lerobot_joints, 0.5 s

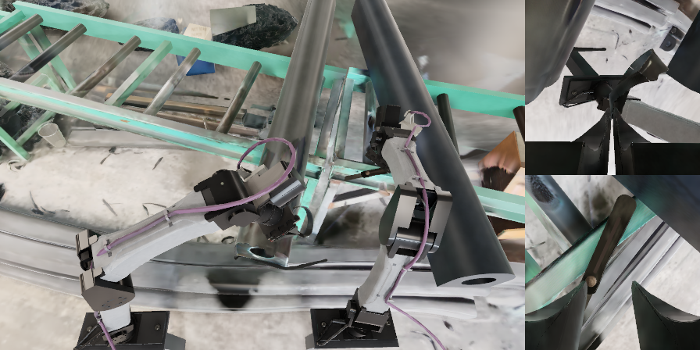R joints -10 113 96 -42 27 34, 453 -454 821, 37 -53 -76, -80 -61 4, 43. L joints -67 109 121 -69 -5 -88, 169 -124 957, 29 -45 -84, 32 -78 53, 2. Camera -86 -31 1563, 55 -3 -83, -2 -100 3
{"right_j1.pos": -10.5, "right_j2.pos": 112.9, "right_j3.pos": 96.3, "right_j4.pos": -42.2, "right_j5.pos": 27.1, "right_j6.pos": 33.8, "right_grip.pos": 50, "left_j1.pos": -66.6, "left_j2.pos": 109.1, "left_j3.pos": 121.1, "left_j4.pos": -69.5, "left_j5.pos": -5.1, "left_j6.pos": -88.4, "left_grip.pos": 2}

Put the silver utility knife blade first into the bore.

{"right_j1.pos": -11.4, "right_j2.pos": 126.2, "right_j3.pos": 111.7, "right_j4.pos": -49.9, "right_j5.pos": 39.4, "right_j6.pos": 51.0, "right_grip.pos": 51, "left_j1.pos": -53.4, "left_j2.pos": 114.9, "left_j3.pos": 128.4, "left_j4.pos": -74.3, "left_j5.pos": 11.5, "left_j6.pos": -92.3, "left_grip.pos": 0}
